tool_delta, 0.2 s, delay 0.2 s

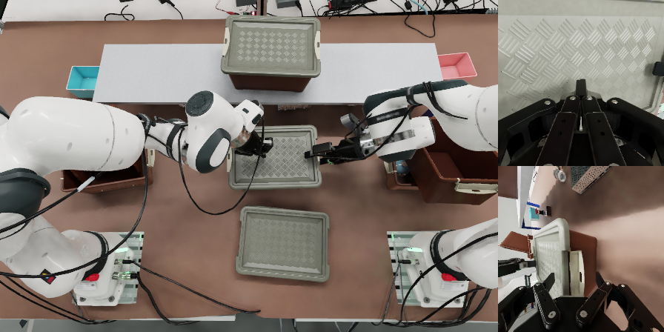R 187 938 344, -76 65 2, 65 76 0, 88. L 22 881 341, 41 91 1, 91 -41 1, 1. Camera 1036, -2 95 32, 100 3 0

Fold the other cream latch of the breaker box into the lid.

R504479516501500499501 L502500505501500499499
